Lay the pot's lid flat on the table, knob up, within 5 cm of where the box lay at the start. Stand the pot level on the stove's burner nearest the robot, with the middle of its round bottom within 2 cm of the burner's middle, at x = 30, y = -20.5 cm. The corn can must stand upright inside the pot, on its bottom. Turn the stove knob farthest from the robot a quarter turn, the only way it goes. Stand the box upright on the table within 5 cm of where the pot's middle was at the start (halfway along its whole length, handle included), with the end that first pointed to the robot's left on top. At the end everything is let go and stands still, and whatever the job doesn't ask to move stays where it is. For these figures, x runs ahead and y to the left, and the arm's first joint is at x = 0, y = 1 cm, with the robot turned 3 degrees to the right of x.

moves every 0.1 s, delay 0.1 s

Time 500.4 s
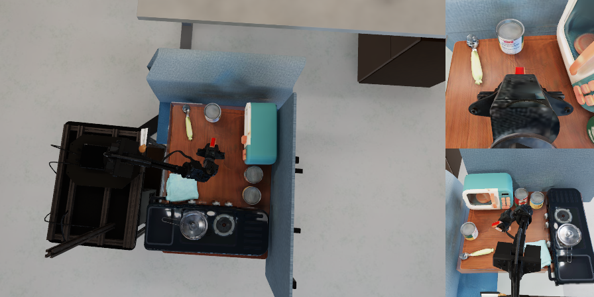C585 R486767278510572568401500514017

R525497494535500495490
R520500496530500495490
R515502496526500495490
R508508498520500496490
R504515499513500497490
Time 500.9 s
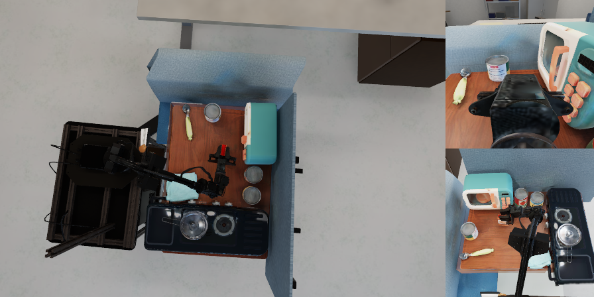C585 R496765277514521597401501514017

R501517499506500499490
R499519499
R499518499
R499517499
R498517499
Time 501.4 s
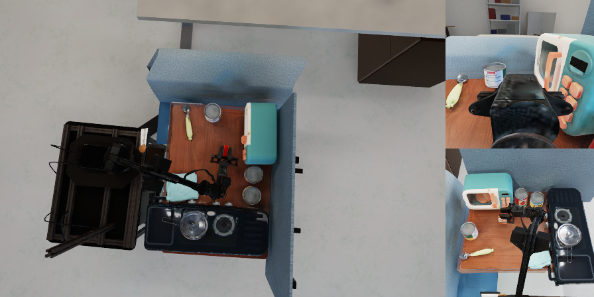C585 R497765277514515598401504514017

R498516499
R498516499
R498516499
R498516499
R498516499
R498516499499500501523
R498516499499500501523
R497515500500499504516
R497508500
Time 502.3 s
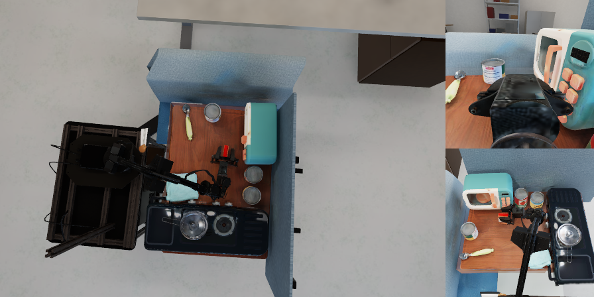C585 R498768277515515598401504515037

R497508500
R497508501
R497508500
R497508500
R497508500
R497508500
R497501498498499502500
R496493495496499502500
R495479491492499502500
R496464487490500501500
R496461481489500499500
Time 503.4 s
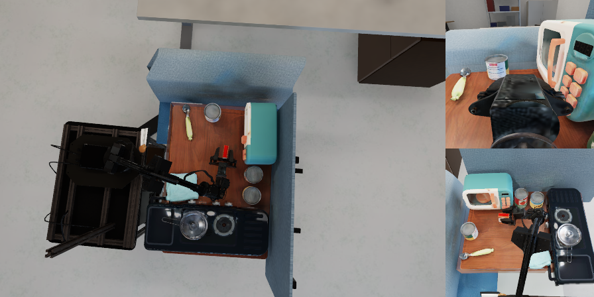C585 R496767275513523596401498514038

R495465477487500498500
R487478464481500500500
R482484454475499501500
R479486443471500501500
R478488440469500501500
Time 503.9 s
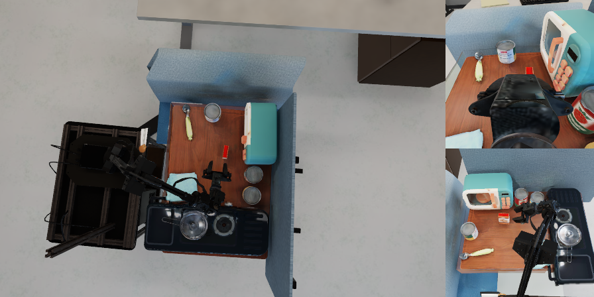C585 R489759258508554584401497512038

R477488439469501502500
R477487439469501502500
R476488439469501502500
R476488440469500502500
R477489444471500502500
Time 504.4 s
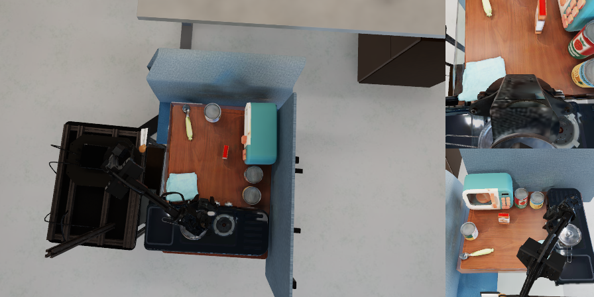C585 R477758227502591542401497513038

R478489447472500502500
R483493459478500501500
R488498472484499500500
R493506486491499500500
R496512496
